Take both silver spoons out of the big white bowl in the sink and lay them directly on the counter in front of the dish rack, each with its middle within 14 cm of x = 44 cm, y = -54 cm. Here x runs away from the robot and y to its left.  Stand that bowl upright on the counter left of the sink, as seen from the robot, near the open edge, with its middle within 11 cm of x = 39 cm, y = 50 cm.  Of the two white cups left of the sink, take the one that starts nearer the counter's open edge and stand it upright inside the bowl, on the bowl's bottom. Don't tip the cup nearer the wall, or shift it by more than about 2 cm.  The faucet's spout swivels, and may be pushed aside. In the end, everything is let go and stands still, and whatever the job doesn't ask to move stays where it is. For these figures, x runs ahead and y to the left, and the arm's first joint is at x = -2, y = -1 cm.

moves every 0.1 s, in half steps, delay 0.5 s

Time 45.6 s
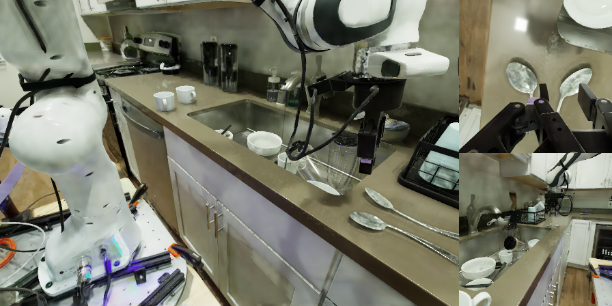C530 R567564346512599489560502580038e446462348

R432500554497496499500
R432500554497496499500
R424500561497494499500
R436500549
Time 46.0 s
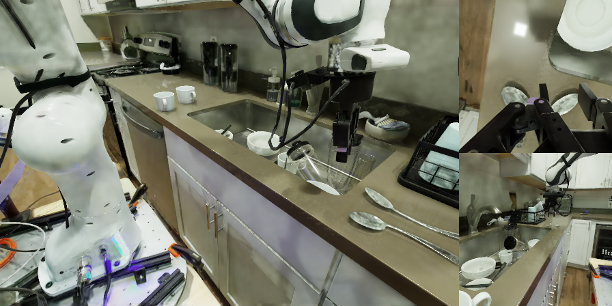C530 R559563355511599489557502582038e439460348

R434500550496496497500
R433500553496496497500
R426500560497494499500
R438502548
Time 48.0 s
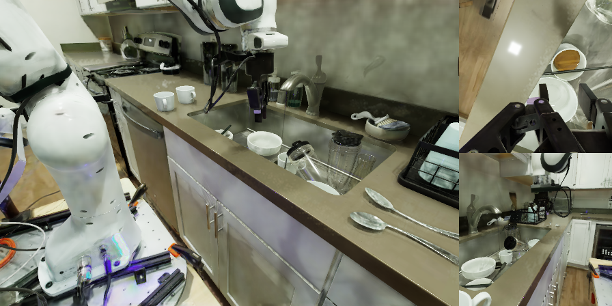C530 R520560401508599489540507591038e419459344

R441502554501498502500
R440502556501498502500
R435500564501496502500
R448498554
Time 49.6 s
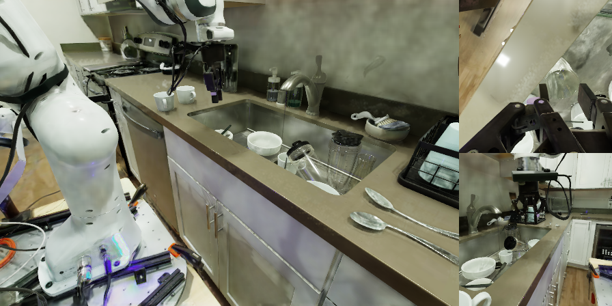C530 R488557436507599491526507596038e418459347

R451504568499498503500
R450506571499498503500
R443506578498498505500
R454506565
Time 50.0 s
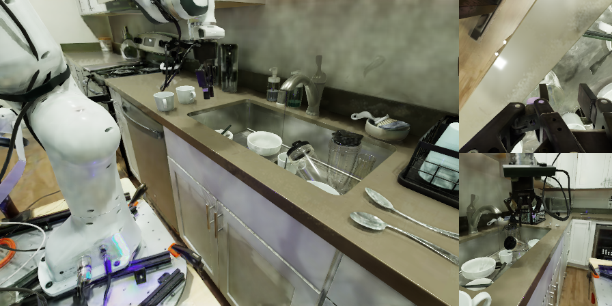C530 R480557445506599491522508597038e420459350

R451506568498498505500
R451508573
R444508580497498504500
R453508567
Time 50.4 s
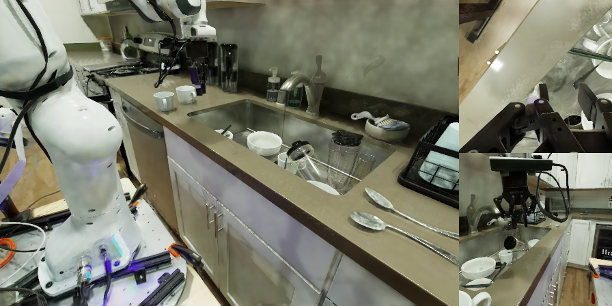C530 R472556455506599491519508598038e422459354

R452510570497498504500
R453510572499498503500
R450510578498496501500
R459510566
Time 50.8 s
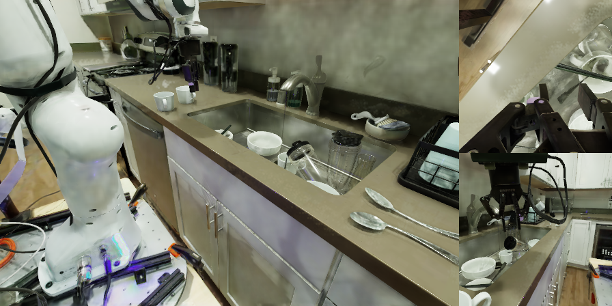C530 R464556464504599491515508598038e425460359

R458510569497498499500
R458512572497498499500
R453512581497496499500
R462514567
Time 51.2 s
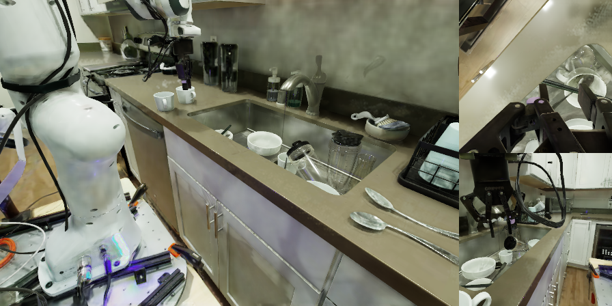C530 R456556473502600491512508599038e428461365

R459516571497498499500
R457516574497496499500
R451516585
R459514571496498497500
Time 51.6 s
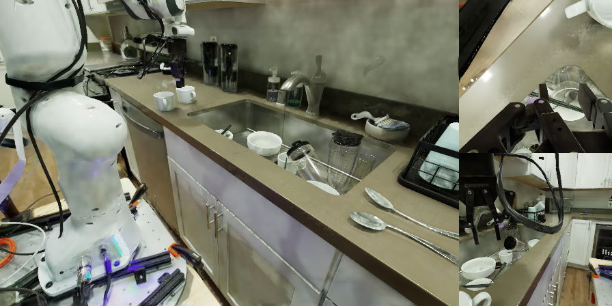C530 R448557482501600491508509599038e431463372

R459518573497498499500
R458518576497496499500
R455518580
R459518573499498498500
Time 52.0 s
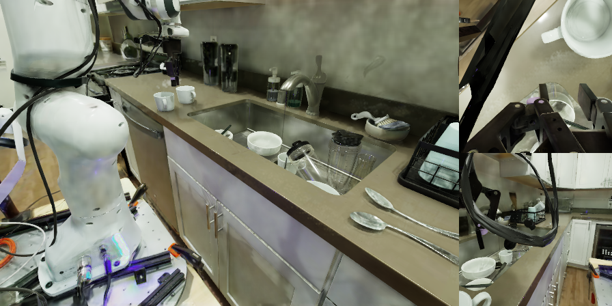C530 R441557491500600491504509599038e433466380

R464518566
R470518558498498497500
R477516549
R479514544
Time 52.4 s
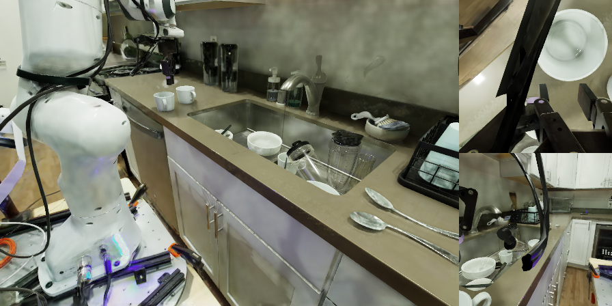C530 R434558500499600490501510600038e435471388

R482514538
R485514534501502497500
R487512530
R488512527
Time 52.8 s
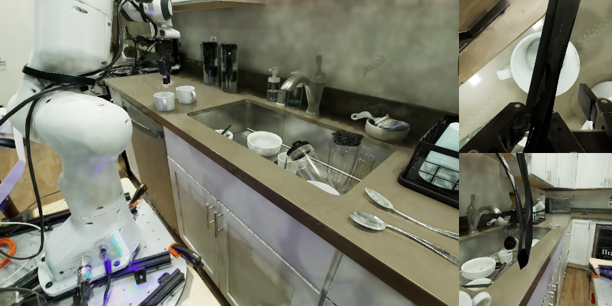C530 R429559507498599490498510599038e436475395

R487512526500502496500
R488512523
R490514519
R494514515
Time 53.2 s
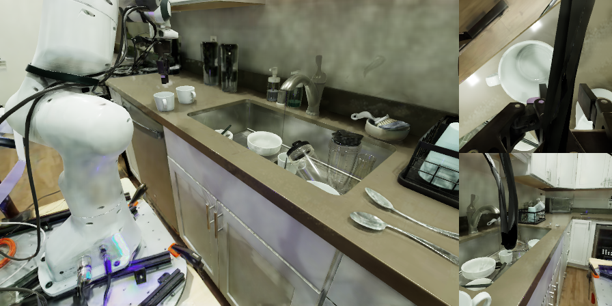C530 R426560511498599490497510599038e436478399

R498512513499502494500
R499512510499502494500
R499510510499502494500
R496510509
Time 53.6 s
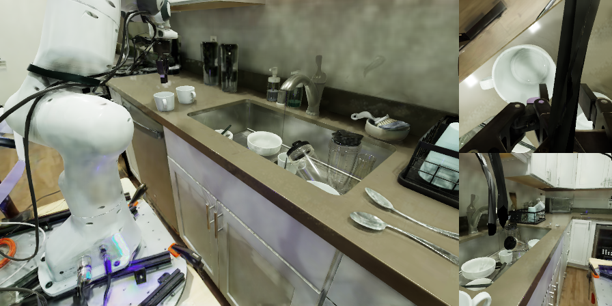C530 R425560512497599490497510599038e436480401

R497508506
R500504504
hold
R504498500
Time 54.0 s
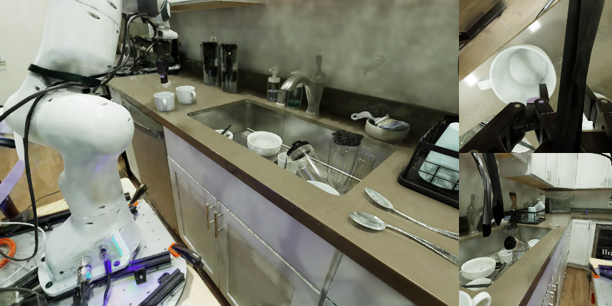C530 R425560513499599490497510599038e436481402

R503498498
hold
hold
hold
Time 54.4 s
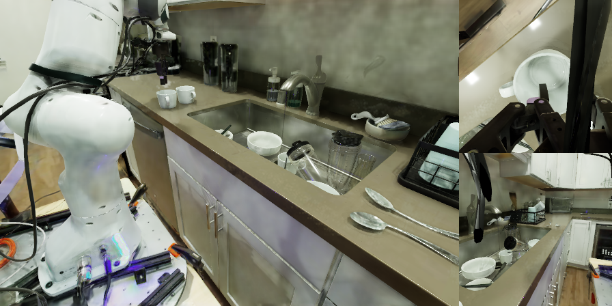C530 R424562514500599489498511599038e435482403

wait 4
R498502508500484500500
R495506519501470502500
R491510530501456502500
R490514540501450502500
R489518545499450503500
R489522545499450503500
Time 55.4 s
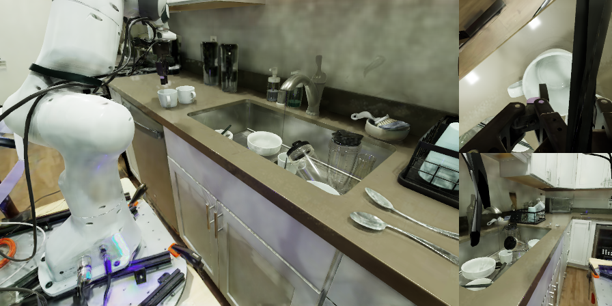C530 R424561514500599489497511599038e435482404

R490528540499460503500
R493532533499472503500
R496536525500482504500
R498536517500490504500
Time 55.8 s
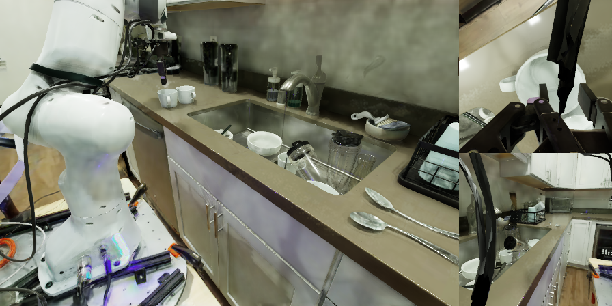C530 R423562517503599490476510597038e434484406

R499534514502492503500
R500524516502494503500
R499520514504494503500
R499520514505494504500
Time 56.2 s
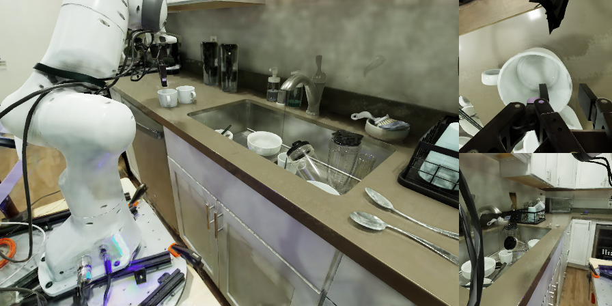C530 R422567521505599490462511592038e434488409

R499522514505494504500
R500524512505496504500
R499522510504496503500
R500520509504496503500
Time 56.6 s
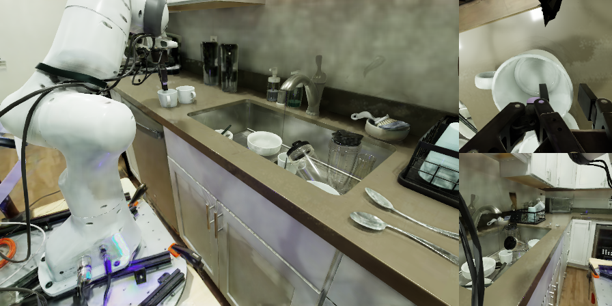C530 R422571521505599488461513591038e434490411

R502518508504496503500
R502516508505496502500
R502512508505496502500
R501512506505496502500
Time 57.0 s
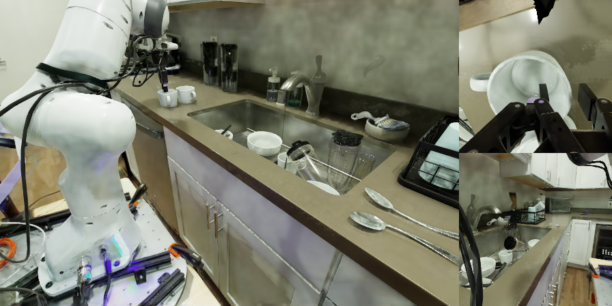C530 R422573521504599488461512591038e434491411

R501510506504496503500
R501508506504496503500
R502506503
hold
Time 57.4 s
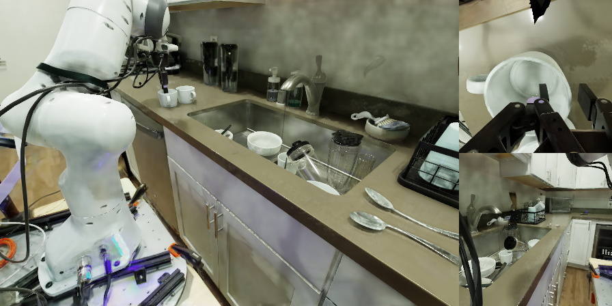C530 R422574521504599488461512591038e434491412

hold
hold
hold
hold
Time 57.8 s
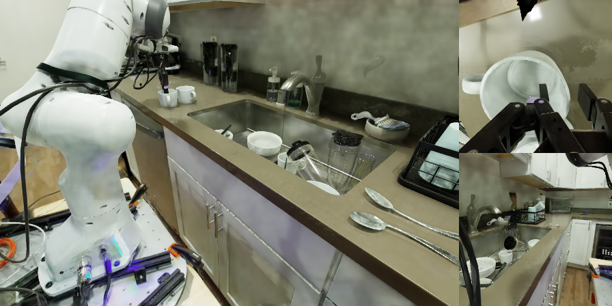C530 R422575522504599490460511591038e435491412

hold
hold
hold
R502498499500500500463
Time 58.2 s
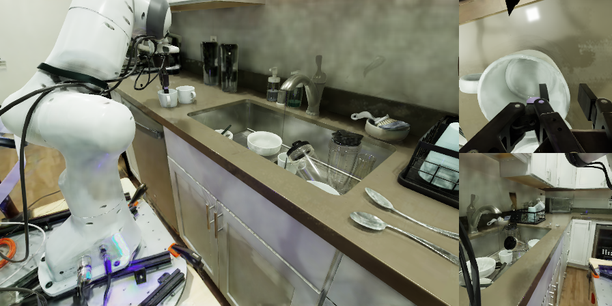C530 R422575522503599490459510591038e435491411

R502498499500500500463
R502498499500500500465
R502498499500500500475
R500498500500500500485
R499498498500500500493
R499500498500500500494
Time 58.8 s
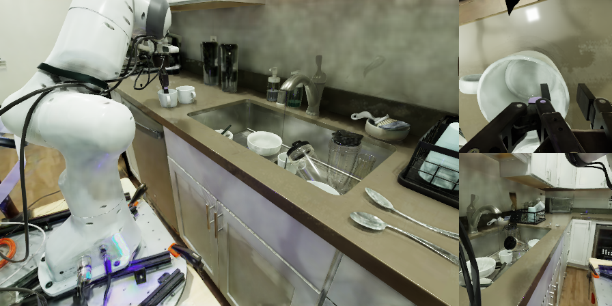C530 R422575522503599490459510591025e435491411

R499500498500500500494
hold
hold
hold
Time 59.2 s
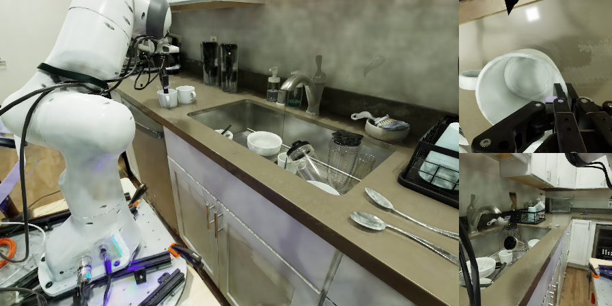C530 R422575522503599490459510591006e435491411

hold
R499484498
R499468498
R499446498
R501428497
R505426493
R507430492
R511444487
R515456485
R523464480496500505494
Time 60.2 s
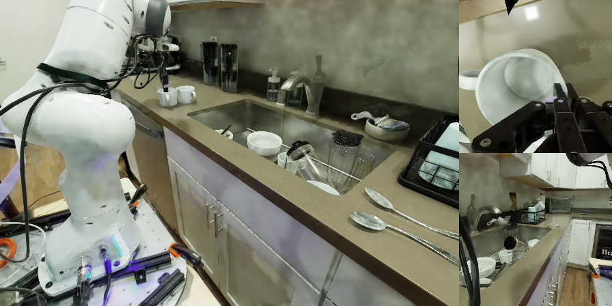C530 R423571522504600491459509591006e435490410

R529470475496498505494
R544476460496494505494
R558480445496492505494
R562484438497492504494
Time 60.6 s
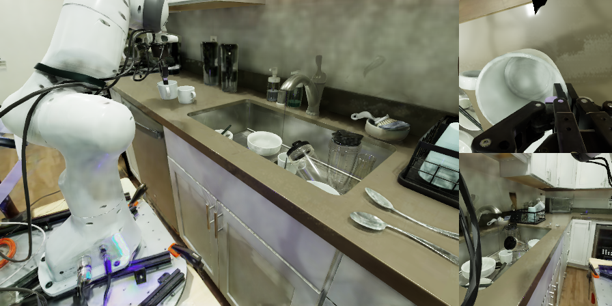C530 R425563521506600492458509590006e435487408

R568484437500492504494
R567486435502492503494
R569486434501492502494
R550488447501494502494
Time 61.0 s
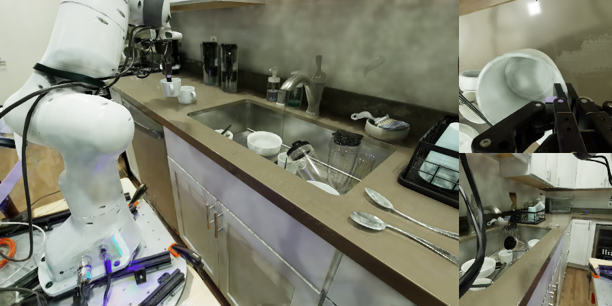C530 R431561518505599491456510589006e437484405

R550490449501492502494
R554490454504492503494
R564492451504490503494
R554490461504494503494
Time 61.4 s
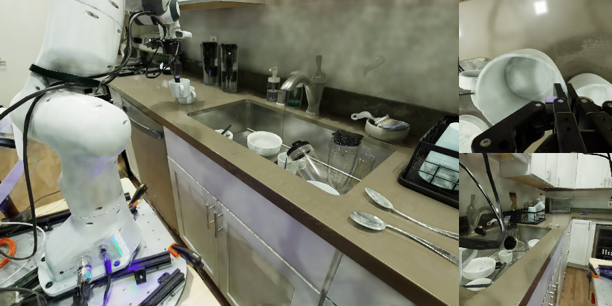C530 R443560510505599491453511587006e440478398

R559492462504494503494
R562494468504492503494
R574498468504490503494
R560496476504492503494
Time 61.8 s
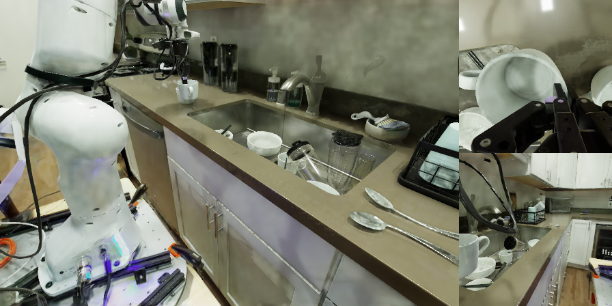C530 R453561503505599491449511585006e441474391

R564498480504494503494
R566500484504492503494
R575504486504492503494
R561502491504492503494
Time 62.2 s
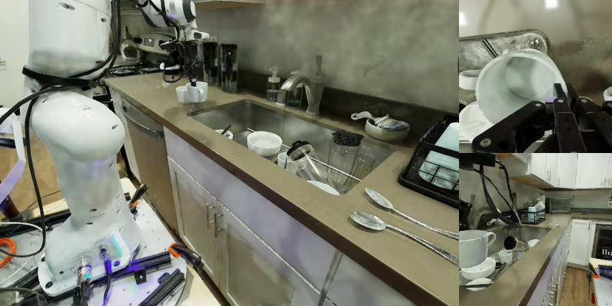C530 R463562497506599491446511583006e443471386

R566504495504492503494
R569508500504492503494
R580512504504490503494
R565512510504492503494
